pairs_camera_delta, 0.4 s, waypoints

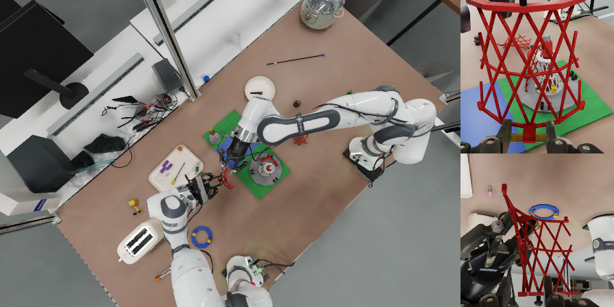R -13 82 844, -39 83 41, 91 42 0, 33. L -55 139 944, 79 -25 56, 34 94 -6, 34. Camera 1181, 0 -14 -99

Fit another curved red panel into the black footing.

R: position x=-2 y=+0 z=+2 rotation rx=+1.2 ry=+0.0 rz=-0.3 grip=-1 | L: position x=+0 y=+0 z=+0 grip=-33
